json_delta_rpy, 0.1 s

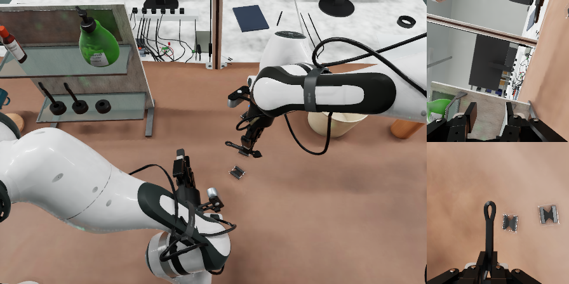R 432 -100 178, -26 17 -95, 78 -55 -31, 11. L 395 95 190, 99 14 0, 4 -24 -97, 42. Camera 14 2 887, 53 0 -85, 2 -100 1

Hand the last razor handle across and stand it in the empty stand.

{"right": {"position": {"x": 1.1, "y": 10.0, "z": 2.2}, "rotation": {"roll": 1.7, "pitch": -0.1, "yaw": 3.4}, "grip": 0.00}, "left": {"position": {"x": -4.3, "y": -10.2, "z": 0.4}, "rotation": {"roll": 2.2, "pitch": 0.3, "yaw": -1.0}}}
